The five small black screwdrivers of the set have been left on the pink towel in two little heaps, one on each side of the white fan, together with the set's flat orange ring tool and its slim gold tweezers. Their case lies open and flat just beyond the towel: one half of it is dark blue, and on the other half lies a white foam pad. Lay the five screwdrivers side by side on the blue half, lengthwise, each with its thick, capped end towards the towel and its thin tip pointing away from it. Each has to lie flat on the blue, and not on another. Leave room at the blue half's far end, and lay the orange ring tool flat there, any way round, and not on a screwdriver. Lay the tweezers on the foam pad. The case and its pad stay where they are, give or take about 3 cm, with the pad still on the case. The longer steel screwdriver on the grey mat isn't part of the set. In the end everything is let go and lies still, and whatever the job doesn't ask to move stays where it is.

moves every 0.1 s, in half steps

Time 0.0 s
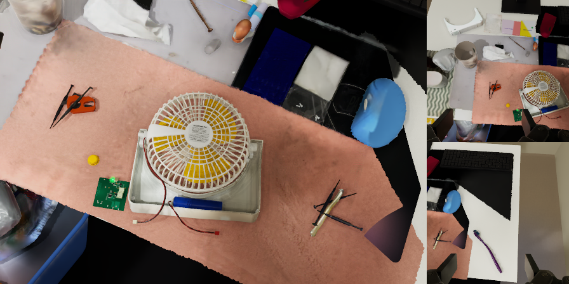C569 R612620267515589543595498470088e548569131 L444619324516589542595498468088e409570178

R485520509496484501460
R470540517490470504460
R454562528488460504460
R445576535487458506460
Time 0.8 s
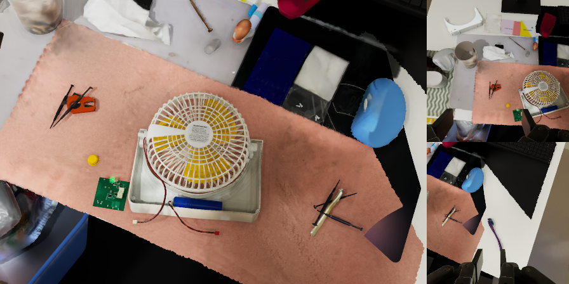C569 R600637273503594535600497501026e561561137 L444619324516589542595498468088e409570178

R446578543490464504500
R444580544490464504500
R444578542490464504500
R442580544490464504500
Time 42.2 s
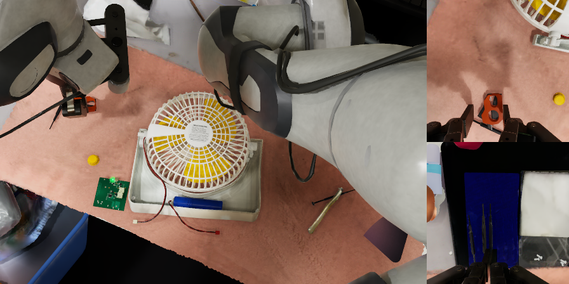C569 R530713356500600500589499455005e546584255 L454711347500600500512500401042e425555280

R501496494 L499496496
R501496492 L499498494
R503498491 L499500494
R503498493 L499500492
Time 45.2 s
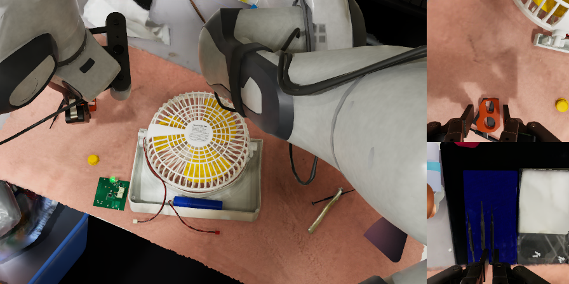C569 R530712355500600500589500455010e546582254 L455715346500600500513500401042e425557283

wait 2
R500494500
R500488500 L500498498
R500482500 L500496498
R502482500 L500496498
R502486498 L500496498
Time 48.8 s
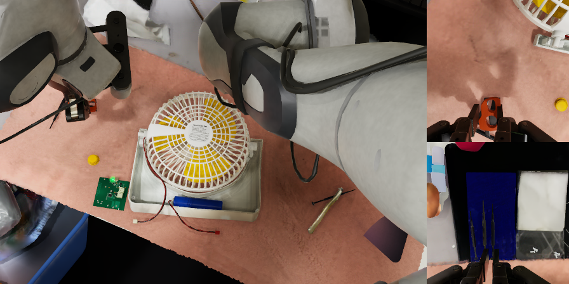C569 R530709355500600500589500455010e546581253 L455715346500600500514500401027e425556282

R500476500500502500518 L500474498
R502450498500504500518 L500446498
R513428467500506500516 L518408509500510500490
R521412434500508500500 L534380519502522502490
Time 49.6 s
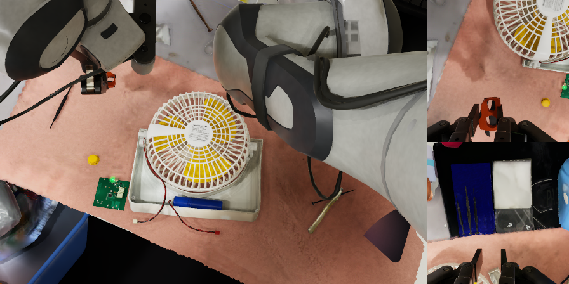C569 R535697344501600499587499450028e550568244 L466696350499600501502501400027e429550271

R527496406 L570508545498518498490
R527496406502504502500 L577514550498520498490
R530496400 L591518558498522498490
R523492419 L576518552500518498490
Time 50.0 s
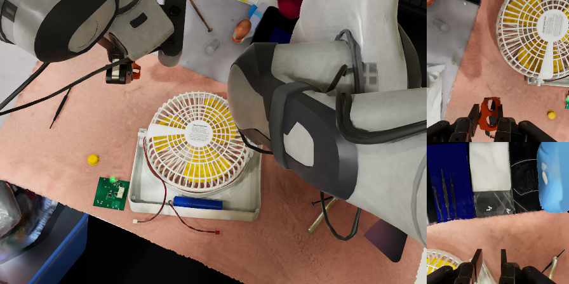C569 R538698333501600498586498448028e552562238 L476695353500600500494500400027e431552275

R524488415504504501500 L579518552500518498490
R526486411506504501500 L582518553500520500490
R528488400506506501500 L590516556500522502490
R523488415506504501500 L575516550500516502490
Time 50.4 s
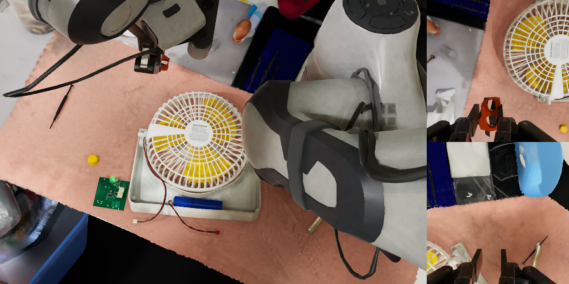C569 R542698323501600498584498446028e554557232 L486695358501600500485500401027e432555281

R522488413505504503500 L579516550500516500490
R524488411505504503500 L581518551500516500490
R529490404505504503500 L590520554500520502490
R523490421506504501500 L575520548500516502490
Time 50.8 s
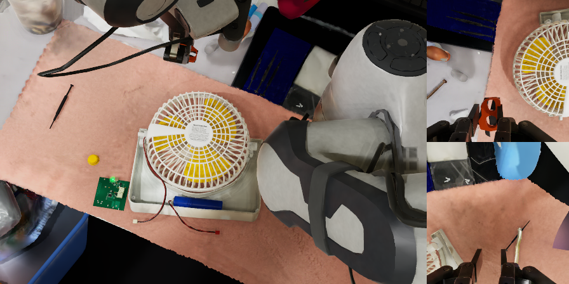C569 R546699313501600497583498444028e557553227 L497695361501600499478500402027e435559286

R520506426506504501500 L581520547500518502490
R515522431507504503500 L583522549500518502490
R517538428505504503500 L592520552500520502490
R513532443505504503500 L573522547500516502490
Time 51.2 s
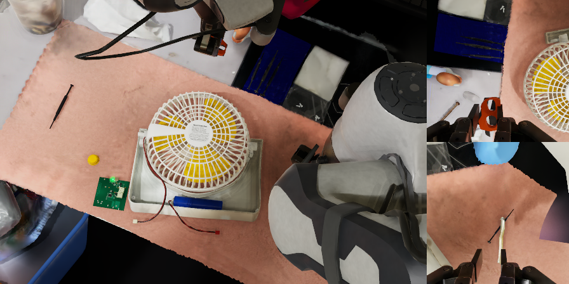C569 R549703304502600498582497443028e558551224 L509695364501600499471499404027e439564291

R506534461505504503500 L577522548502518502490
R498538478505506505500 L581524549502520502490
R494546487505506505500 L590524552502522502490
R494544491505506505500 L572524545502518502490
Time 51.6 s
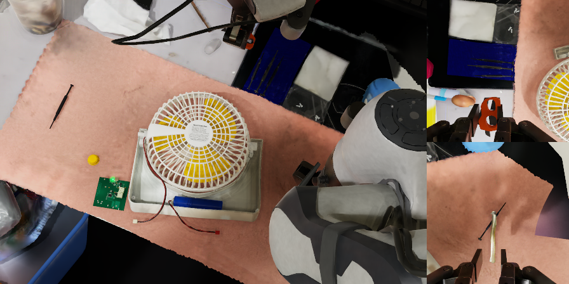C569 R549707300502600498581498442028e558552225 L520695368501600499463499407027e444569295

R497536494505504503500 L577528546500518502490
R501524496 L581530547500520502490
R502514498503502504500 L589530550502522502490e563582540
R500508498503502506500 L573530547502516502490e554570534
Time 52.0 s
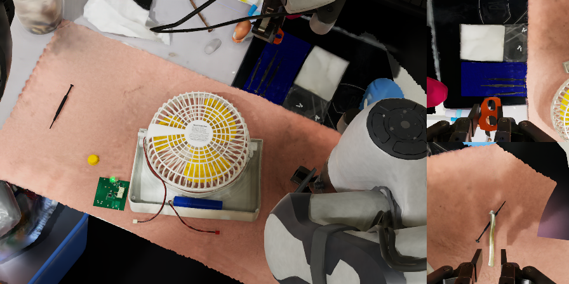C569 R549710300502600498581497441028e556553227 L531694370502600498456499410027e449575298

R498506500503502506500 L564554542503516504490
R500506498 L553570540503516504490
R502506498 L545580539503518504490
R503506495 L539580540503516504490
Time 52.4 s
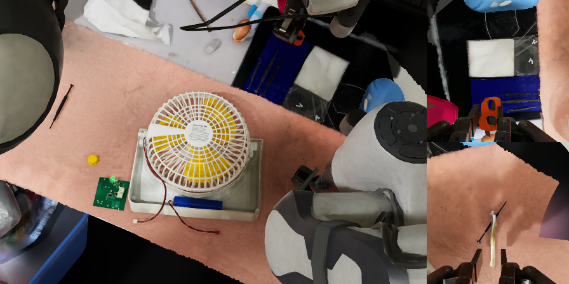C569 R549710300500600500580500441028e557553227 L540699372502600498450499414027e455582301

R501504496 L526566536503512504490
L516560534505508505490
L505554532505506505490
L501552528505506505490
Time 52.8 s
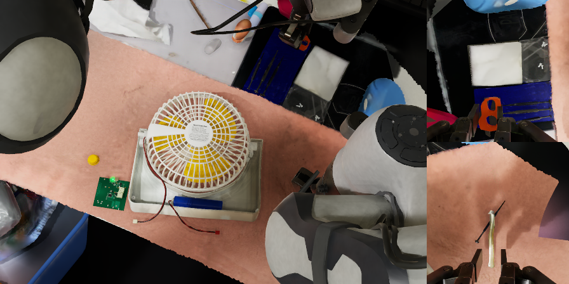C569 R549711300500600500581500441028e557554227 L542705373502600497447499415027e457588303

L500550524505504505490
L500548524507504505490
L500548524507504505490
L502548524507504505490
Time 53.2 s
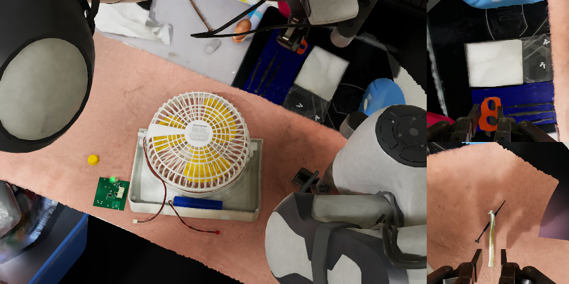C569 R549711300500600500581500441028e557554227 L542708373501600497447498415027e458590304

L504548526507504503490
L504544526507504503490
L504538526507504503490
L505534528509504503490
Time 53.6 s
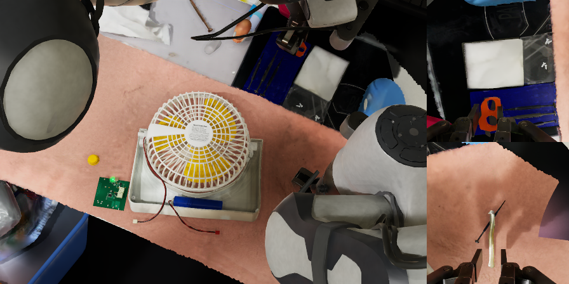C569 R549711300500600500581500441028e557554227 L542710373501600496447497415027e458591304

L504530526509504503490
L504530526509504503490
L502530526507502503490
L504528522
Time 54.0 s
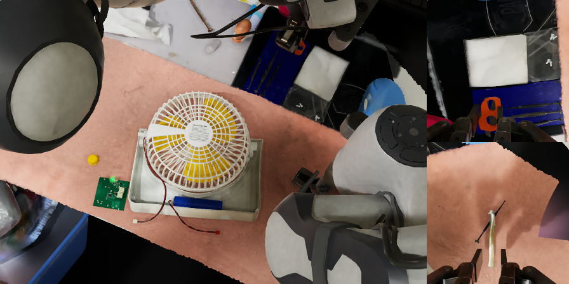C569 R549711300500600500581500441028e557554227 L542711375500600498446498416027e459592305

L505522515
L506512509
L503502504
L500494500
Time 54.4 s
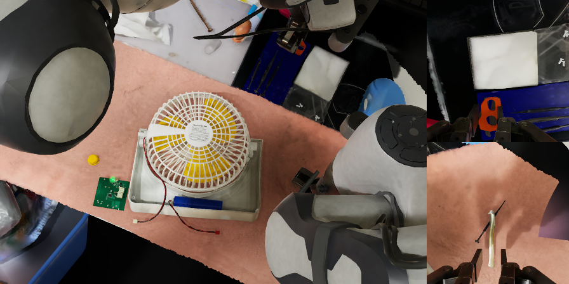C569 R549711300500600500581500441028e557554227 L543714377500600499446499416027e460595305

L498494498
L495494497
L495496495
L495496495
L495496495
L495496495
L495496495
L495496495
L495496495
L495496495
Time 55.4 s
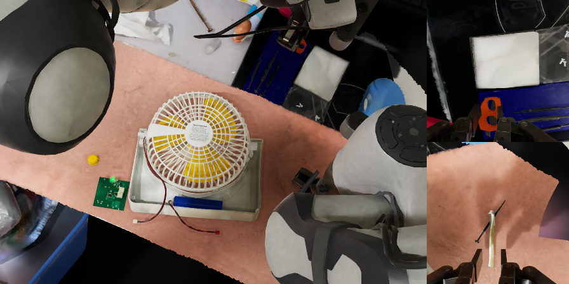C569 R549711300500600500581500441028e557554227 L543714377500600500446500416027e460595305

L495498495
L495498495
L495500495
L495500497
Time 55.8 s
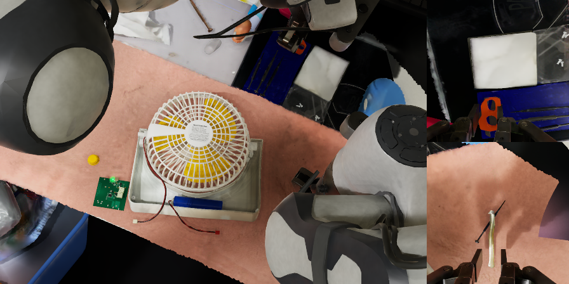C569 R549711300500600500581500441028e557554227 L543714376500600500446499416027e460595305

hold
hold
hold
hold
hold
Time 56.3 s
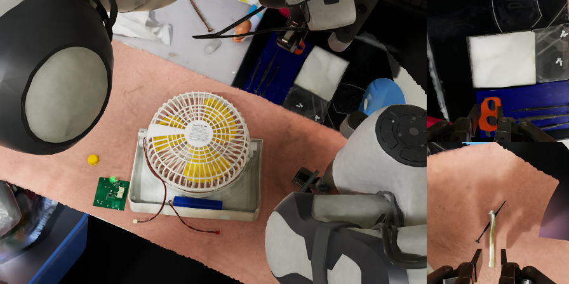C569 R549710300500600500581500441028e557554227 L542714376499600499446499416027e460595305

hold
hold
hold
R498504502500504500494 L502500500500502498514
R497510505500506500494 L502500500500502498509
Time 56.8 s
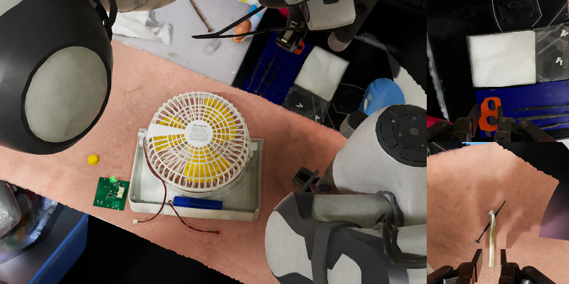C569 R549710300500600500580500440024e557554227 L542714376499600499446499416029e460595305

R497510505500504500495 L502500500500502498509
R497516505500506498500
R498522502500506498500
R498528502500506498500
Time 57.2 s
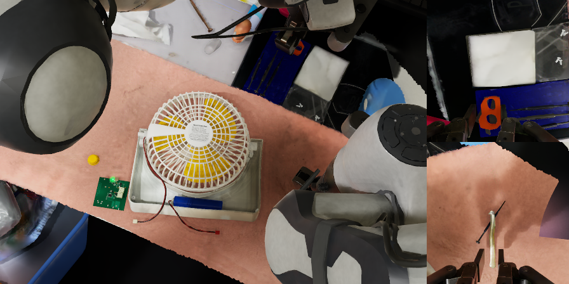C569 R549710300499600500579500439022e557554228 L542714376499600499446499416035e460594305

R498534502
R497536505
R497536505
R495536505
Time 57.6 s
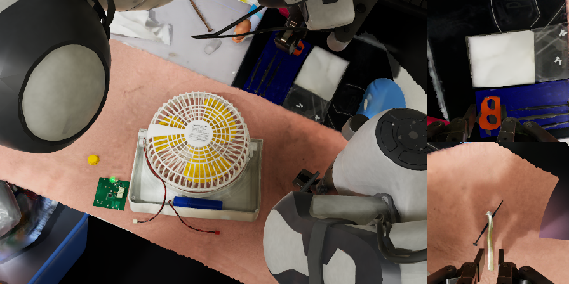C569 R550713300500600500579500438022e556555229 L542714376500600499445499416035e460594305

R495534505
R495528507
R497524507
R497520507
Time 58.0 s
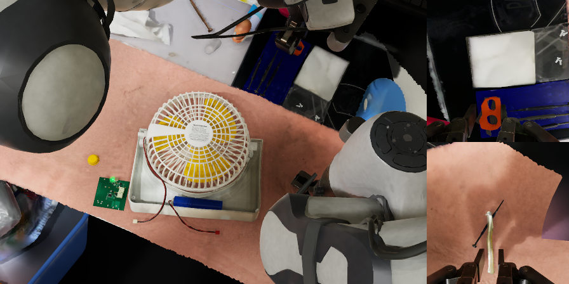C569 R549714300500600500578500438022e555556230 L542714376500600499445499416035e460594305

R497518507
R497518507
R499518504
R501516504
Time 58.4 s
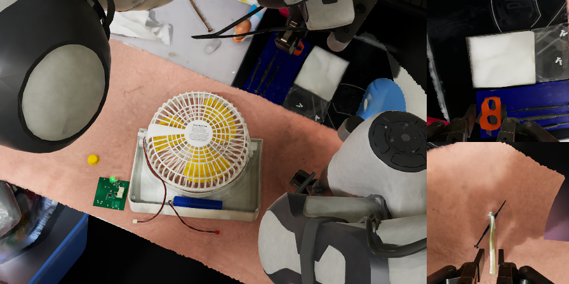C569 R549715300500600500578500438022e555556231 L542714376500600499445499416035e460594305

R500500500
hold
hold
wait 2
R500500498500500500478 L500494500
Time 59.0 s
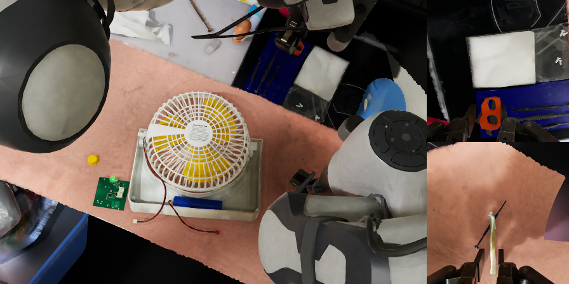C569 R549715300500600500578500438021e555556231 L542714376500600499445499416035e460594305

R500500498500500500478 L500488500
R500498498500500500480 L500482500
R500498498500500500491 L500482500
R500498498500500500491 L498484498
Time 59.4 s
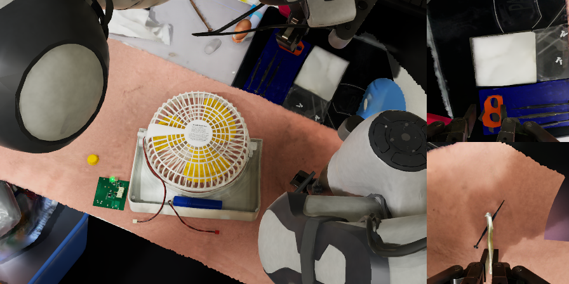C569 R549715300500600500578500438009e555556231 L543712377501600500445500416035e459594305

R502498498500500500491 L497490494
L497494492
L497496492
L497498492
L497498492
L497498494
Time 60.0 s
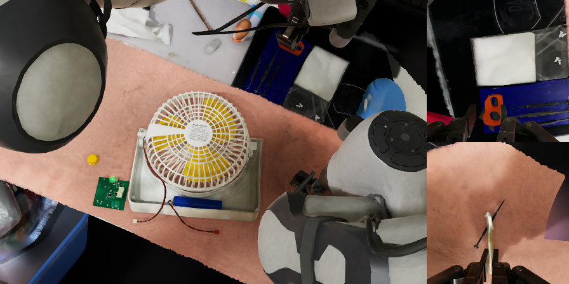C569 R549715300500600500578500438009e555556231 L543711377501600500445500416035e459593305

L497496494
L497496496
L497498496
hold
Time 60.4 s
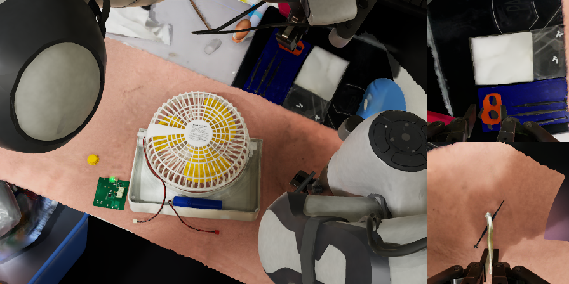C569 R549715300500600500578500438009e555556231 L542711377500600500445500416035e459593305

hold
hold
hold
hold
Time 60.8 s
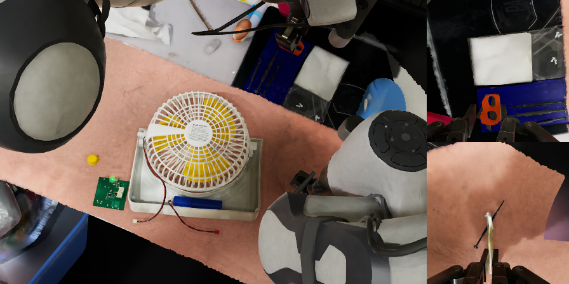C569 R549715300500600500578500438009e555556231 L542711376500600499446499416035e459592305

hold
L500476502500484500491
L500452502500468500491
L477434496502458502492
L456424491502454502500
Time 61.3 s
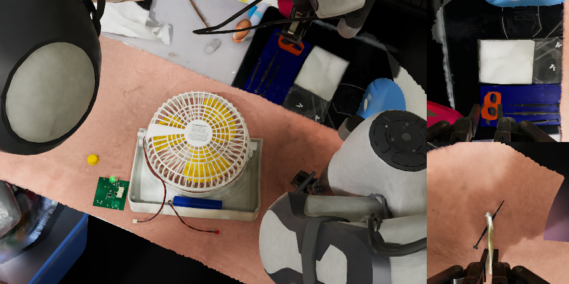C569 R549715300500600500578500438009e555556231 L542705376501600498457499410026e458589304

L447434484503460504500
L423456478503462504500
L412476472503460504500
L414492472502462502500
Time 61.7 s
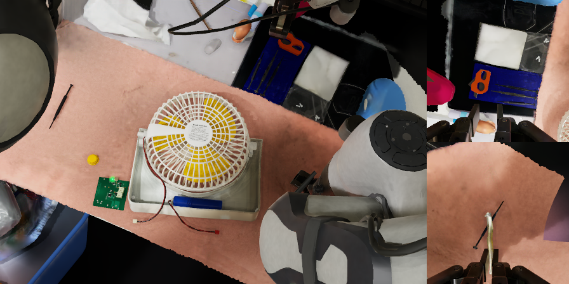C569 R549715300500600500578500438009e555556231 L532698373500600498474498403027e453579300

R498476498 L412500472504460499500
R498456498 L411502474504460499500
R498442498 L419498477506462499500
R498422512498504502491 L421496478506462499500
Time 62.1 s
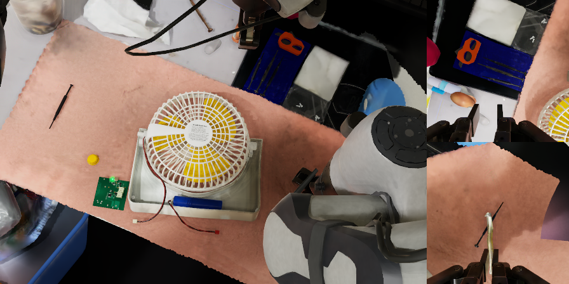C569 R549711301500600500578500438009e557554228 L519699369499600497493497400027e447571296

R496408525498508502491 L423492478506462499500
R494402537498510502491 L423490478506462499500
R492424562498512502491 L424490480506462499500
R490448585498512502491 L424490482508462497500
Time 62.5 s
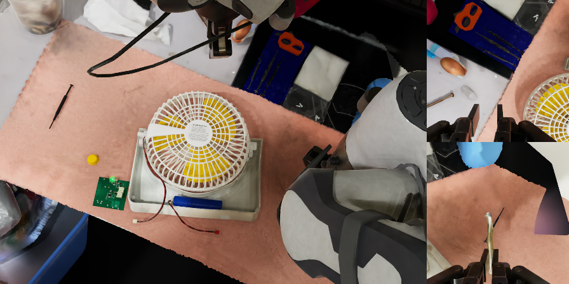C569 R550699305499600500575501433009e561550222 L506699364499600496510496401027e442565291

R491472603496512501491 L426490482508462497500
R492492586496508501491 L447490488508472499500
R494508596496510501491 L447490488508472499500
R495520604494510501491 L448488490508470499500
